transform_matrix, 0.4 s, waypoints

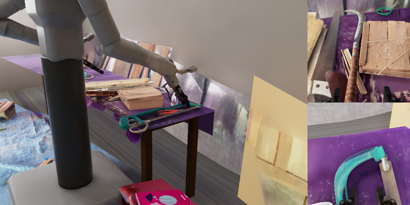R 558 -170 36, 54 -6 -84, -14 -99 -1, 33. L 255 219 185, 81 -12 -58, -16 -99 -1, 70. Camera -376 -1157 500, 56 76 -32, 81 -59 0
right matrix: 0.833 -0.138 0.536 0.558 -0.124 -0.990 -0.063 -0.170 0.539 -0.014 -0.842 0.036; gripper: 0.033
left matrix: 0.570 -0.163 0.806 0.255 -0.106 -0.987 -0.125 0.219 0.815 -0.014 -0.579 0.185; gripper: 0.070

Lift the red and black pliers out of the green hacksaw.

right matrix: 0.834 -0.131 0.536 0.559 -0.108 -0.991 -0.073 -0.183 0.541 0.003 -0.841 0.019; gripper: 0.032
